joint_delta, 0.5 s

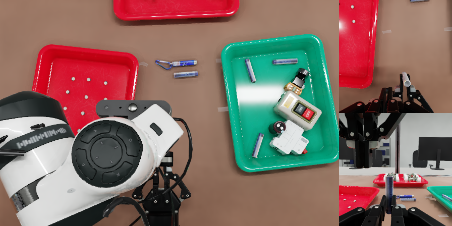R joints 71 48 17 -111 -101 82 156, 307 15 108, 100 -1 -1, -1 -100 0, 12. L joints -27 13 -30 -121 7 131 -60, 308 51 178, -1 0 -100, -3 -100 0, 8. Camera 307 -18 865, 14 2 -99, -2 -100 -2

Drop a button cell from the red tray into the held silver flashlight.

R500500499502500500495488 L497519503513514506486492
